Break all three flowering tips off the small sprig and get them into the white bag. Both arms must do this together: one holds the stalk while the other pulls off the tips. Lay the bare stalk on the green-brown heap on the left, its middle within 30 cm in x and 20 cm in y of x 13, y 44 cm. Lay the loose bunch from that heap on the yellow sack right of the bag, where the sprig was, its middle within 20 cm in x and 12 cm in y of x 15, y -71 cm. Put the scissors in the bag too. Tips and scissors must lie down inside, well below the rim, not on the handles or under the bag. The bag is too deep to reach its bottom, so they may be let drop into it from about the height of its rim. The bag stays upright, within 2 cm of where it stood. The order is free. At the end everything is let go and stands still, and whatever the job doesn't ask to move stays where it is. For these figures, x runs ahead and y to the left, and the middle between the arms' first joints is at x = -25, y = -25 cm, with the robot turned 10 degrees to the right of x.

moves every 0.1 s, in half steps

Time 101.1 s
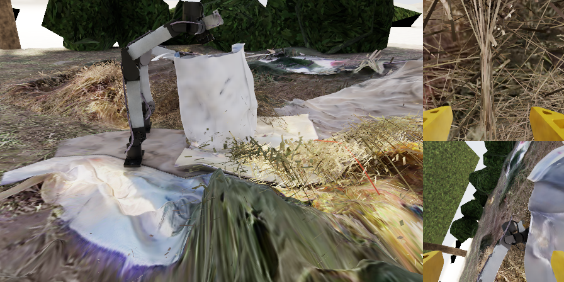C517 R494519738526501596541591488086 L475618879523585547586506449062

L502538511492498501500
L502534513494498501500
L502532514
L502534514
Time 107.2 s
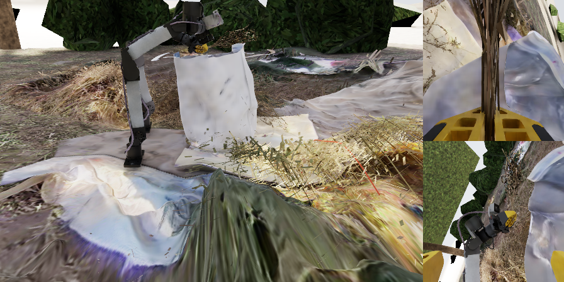C517 R494519738526501596541591488086 L499553824584542465514422439004

L475392376491530470497
L466398381493528472497
L462406392492526474497
L464424423495518481497
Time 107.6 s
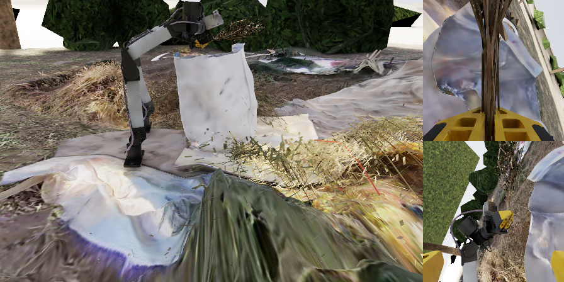C517 R494519738526501596541591488086 L498544808581532452498418443004

L464432425495518483497
L464434415495520481497
L462430400495524479497
L460442428497516483497
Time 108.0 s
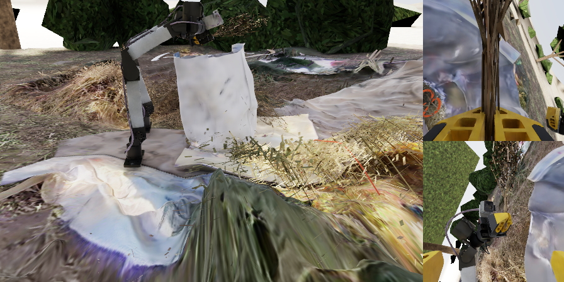C517 R494519738526501596541591488086 L497539795576526441488416447004

L462454435496514487497
L466458427494516487497
L463456410493520485497
L464466437494514489497
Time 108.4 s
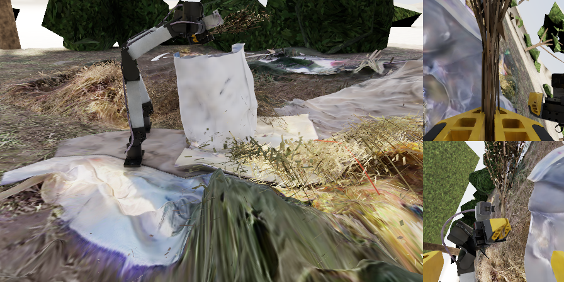C517 R494519738526501596541591488086 L495535783570521431478415452004

L465470441493512491497
L466472435493512491497
L463470419491518490497
L465472445493512491497
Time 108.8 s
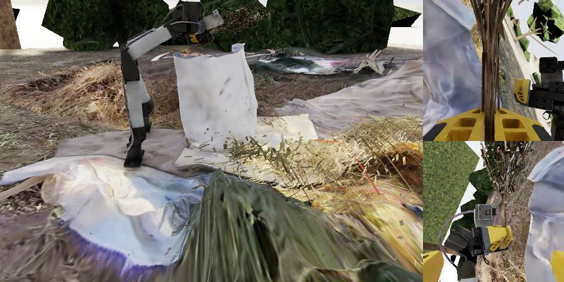C517 R494519738526501596541591488086 L493534770562517424472413458004

L466472450493510491497
L466472450493510491497
L463470443491512490497
L467472454493510491497
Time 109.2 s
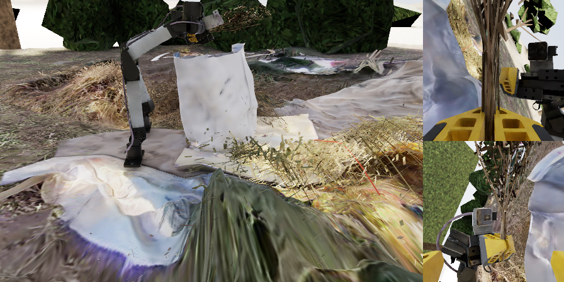C517 R494519738526501596541591488086 L490533760556514418468413464004

L475476469495504493497
L477478478495502493497
L481478481495502491497
L481480481495502491497
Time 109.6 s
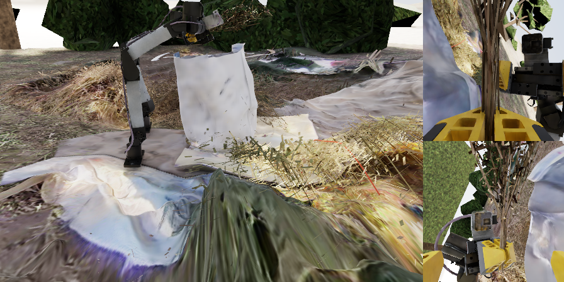C517 R494519738526501596541591488086 L488532755553512416466412466004

L481480482495502493497
L480480484495502493497
L482480487495502493497
L482480487497502493497
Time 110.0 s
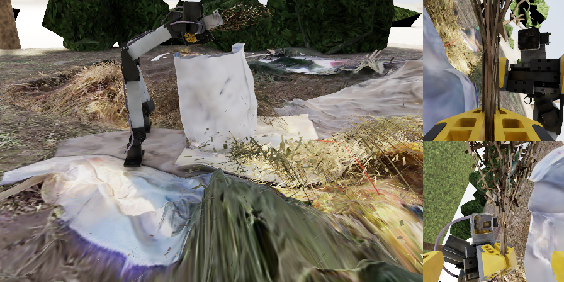C517 R494519738526501596541591488086 L487532752551510415465412468004

L481480491497502493497
L485480495497500491497
L488480500497500491497
L488482500499500494497
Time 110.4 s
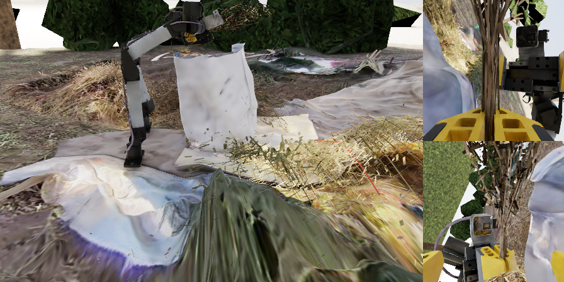C517 R494519738526501596541591488086 L487532751551510414465412469004

L487482502499500494497
L487482502499500494497
L487482502499500494497
L487482502499500494497
L487482502499500494497
L488482500499500494497
L487482502499500494497
L487482502499500494497
L487482502499500494497
L487482502499500494497
L487482502499500494497
L487482502499500494497
L489482502499498494497
L489482504499498494497
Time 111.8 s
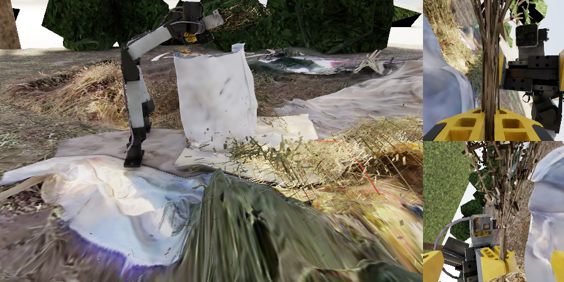C517 R494519738526501596541591488086 L487532751550510414465412469004

L491482505499498494497
L491482507499500494497
L489482504499500494497
L489482504499500494497
L489482504499500494497
L489482504499500494497
L489482504499500494497
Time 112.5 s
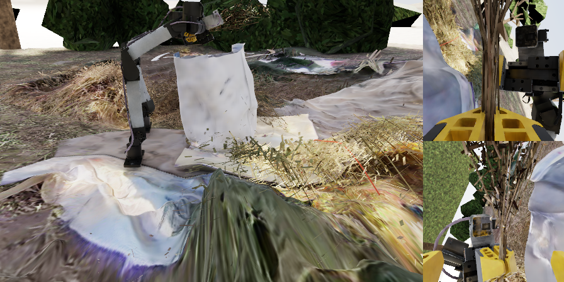C517 R494519738526501596541591488086 L487532751551509414464412469004

L489484504499500494497
L491488505
L495494503
hold
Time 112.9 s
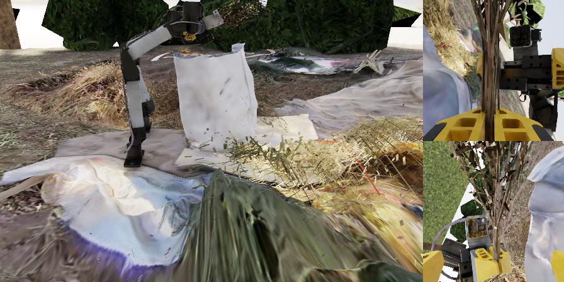C517 R494519738526501596541591488086 L485530751551508414462413469004

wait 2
R509500530
R519500558
R527500578
R529502554
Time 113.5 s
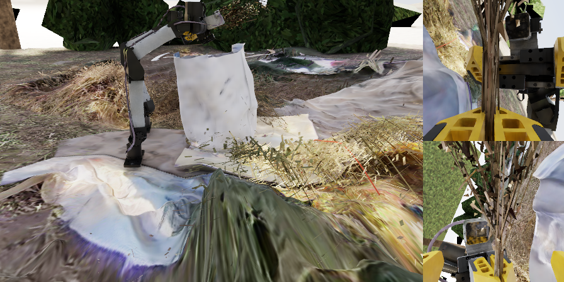C517 R495520747523502597541591489086 L485530751551508414462413469004

R529500545502508500500
R523494543502508498500
R517492545
R520496540
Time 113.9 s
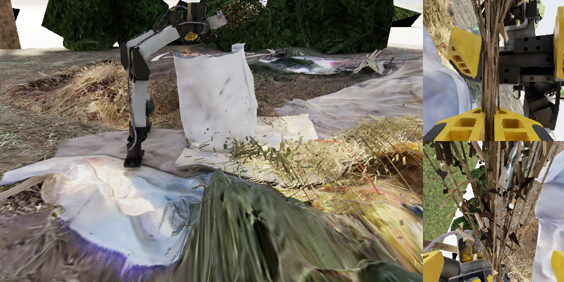C517 R498520755524501597541591489086 L485530751551508414462413469004

R518498525
R515498521
R511496520
R508496522
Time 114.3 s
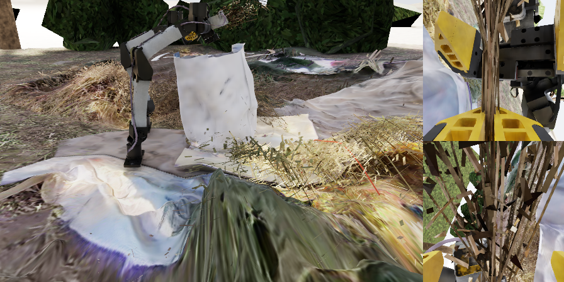C517 R499519758526501597541590488086 L485530751551508414462413469004

R508500522
R509502520
R509502520
R509500518
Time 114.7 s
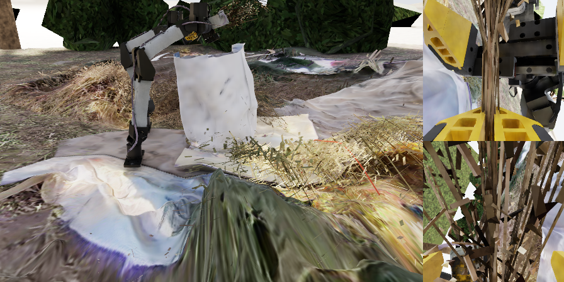C517 R500519761526501597541590488086 L485530751551508414462413469004

R508502514500502502495
R505502509500502502495
R503502505500502502490
R503502505500500502490
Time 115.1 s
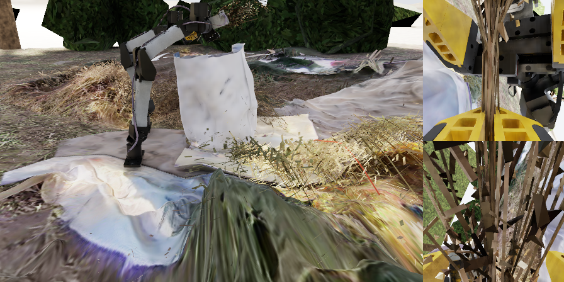C517 R501519762526501597541590488076 L485530751551508414462413469004

R501502504500500502490
R501502504500500502490
R501502504500500502490
R501502504498500502490
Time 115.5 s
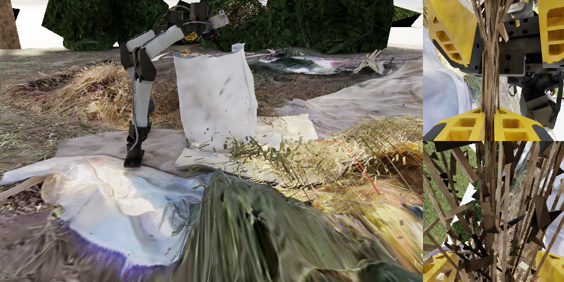C517 R501519762526501597541591488060 L485530751551508414462413469004

R501502504498500502490
R503502505500500500490
R503504505500500500490
R503508505500500502490
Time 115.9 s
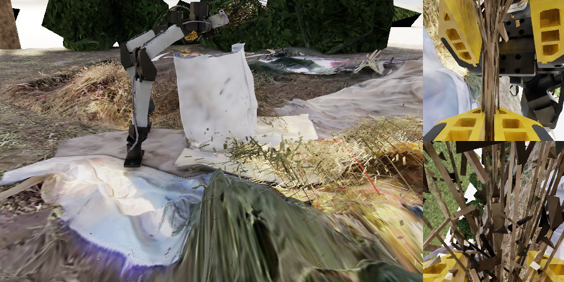C517 R501518762526500597541590488046 L485530751551508414462413469004

R505510505498500502490
R503510505498500502490
R503510505498500502490
R503510505498500502490
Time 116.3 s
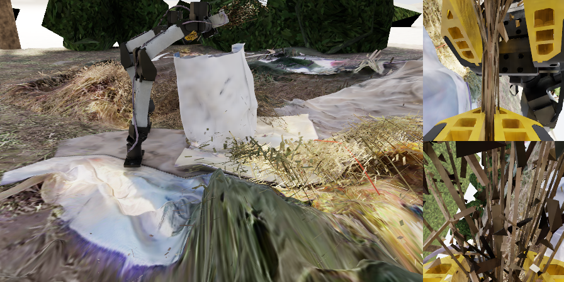C517 R501518762526500596541590488041 L485530751551508414462413469004

R503510505498500502495
R503510505498500502495
R503510505498500502495
R503510505498500502505
R503508505
R503508505
R503508505
R503508505
R503508505
R503508505
R503508505
R503508505
R503508505
R503508505
R503506505
R503506505
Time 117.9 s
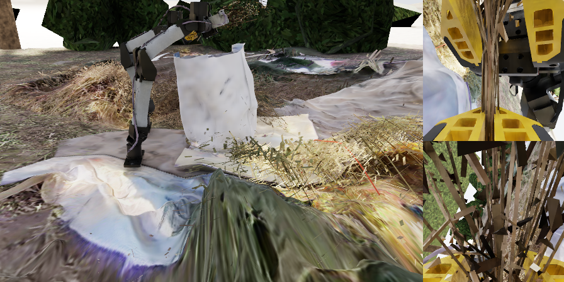C517 R501519762527501596541591488041 L485530751551508414462412470004

R503506505
R503506505
R503506505
R503506505
R503506505
R503506505
R504506503
R502506502
R502506502
R502504502
R502504502
R502504502 L500500500500500500540
R502504502 L500500500500500500540
L500502498500500502537
R494482489505502495500 L500506498499500506515
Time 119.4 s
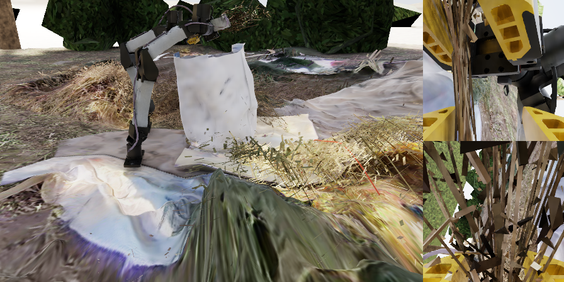C517 R502522764526504597537592486041 L485529751552507415459414468053

R490476486505502493500 L500506498497500508506
R490478486505502495500 L502506498496500510500
R488476486505502495500 L502508498496500510500
R488476486505502495500 L502510498498502512500
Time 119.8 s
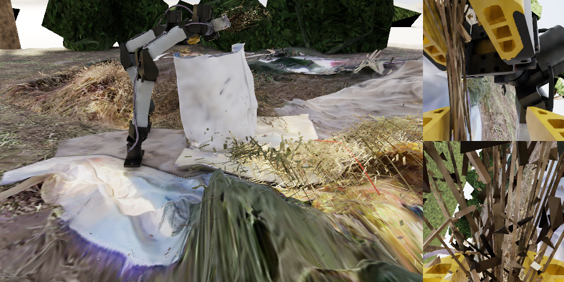C517 R503523765526504597537592486041 L485528752552506415458415468056

R481476458503502494500 L491510519498502512508
R475476431501504494500 L477510537498500512508
R468476405497508491500 L466510557498500510511
R462466388496512487500 L461512564499498508508
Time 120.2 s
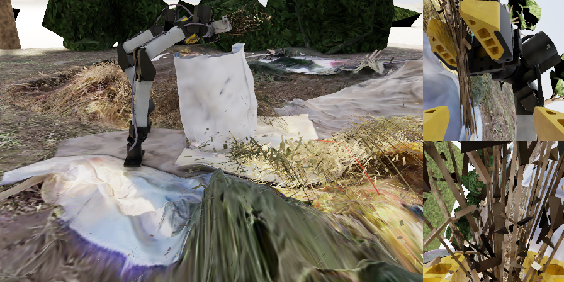C517 R504526757530509595533593481041 L481526759554505416457416468069

R454460387493510485500 L465518563500500512500
R457460422497504483500 L481526537499502516500
R464464427497504479500 L495528540502498514508
R463466419495506481500 L501530551504490511508
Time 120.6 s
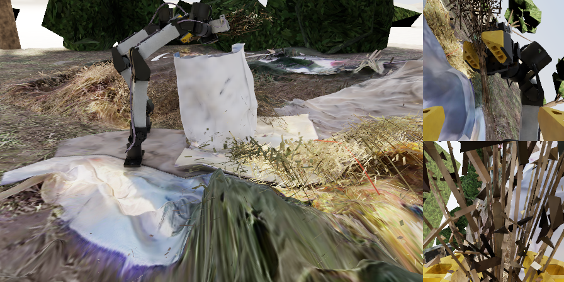C517 R503527745535515592531591474041 L476526768557505418457417465077

R460470400491510482500 L503526567505484509500
R460462426495506479500 L499522544503490509500
R459458432496504473500 L501520539503490507508
R454464423494506477500 L508520546503486507508
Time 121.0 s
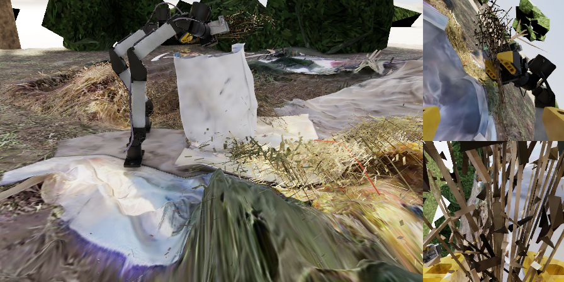C517 R503529733541521589528590466041 L475526777565506424457421457085

R457474409491510480500 L514518561503478505500
R462466435494506477500 L511518540501486508500
R465472443492504474500 L509516540501486506507
R466484437488506476500 L512516551501484506507
